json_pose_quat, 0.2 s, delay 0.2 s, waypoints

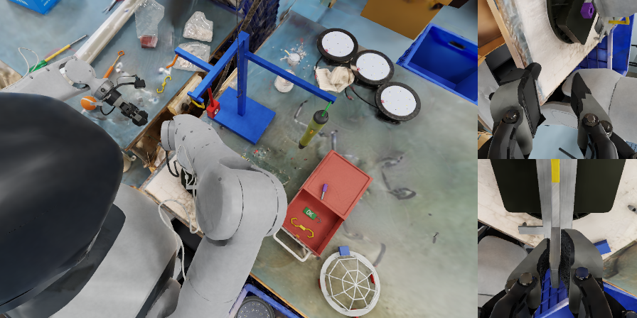R 303 36 189, -2 0 -100, 61 -79 -1, 9. L 317 318 177, 5 -80 -60, -15 -60 78, 24. Camera 190 -218 992, 25 18 -95, 58 -81 0
{"right": {"position": [0.303, 0.036, 0.189], "rotation": [0.003, -0.947, -0.320, 0.007], "gripper": 0.009}, "left": {"position": [0.317, 0.318, 0.177], "rotation": [0.441, 0.894, -0.056, 0.054], "gripper": 0.024}}

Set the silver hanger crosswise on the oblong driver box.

{"right": {"position": [0.303, 0.037, 0.185], "rotation": [0.002, -0.947, -0.321, 0.005], "gripper": 0.000}, "left": {"rotation": [0.440, 0.895, -0.056, 0.052]}}
